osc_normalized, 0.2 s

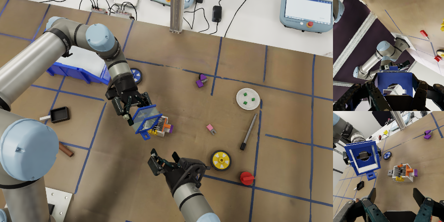R 347 -91 214, 62 52 -59, 13 -81 -57, 86. L 428 7 247, -80 -59 -12, 53 -60 -60, 75. Camera 256 -122 972, 30 7 -95, 22 -98 0

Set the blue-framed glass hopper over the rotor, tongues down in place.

[0.001, 0.001, 0.002, 0.003, -0.003, 0.003, -0.97, -0.099, 0.035, -0.164, 0.224, -0.145, -0.164, -0.11]
